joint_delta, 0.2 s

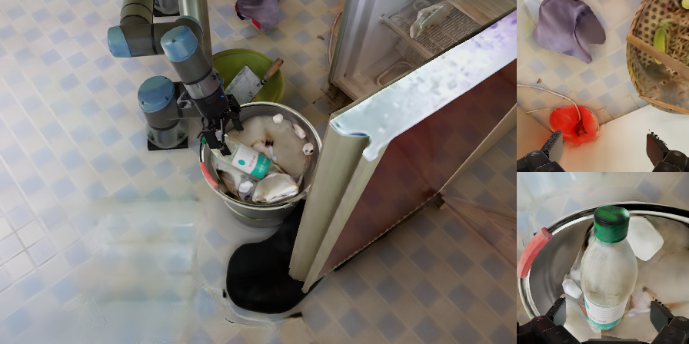R joints 2 -140 131 -105 -70 -62, 231 -558 327, 35 -36 -86, 41 89 -21, 88. L joints 73 -126 111 -105 -83 -15, 377 366 443, 50 -1 -87, -1 100 -2, 87. Camera 248 -1149 1339, 3 44 -90, 100 -7 0

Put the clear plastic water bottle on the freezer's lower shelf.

R514511515470494513500
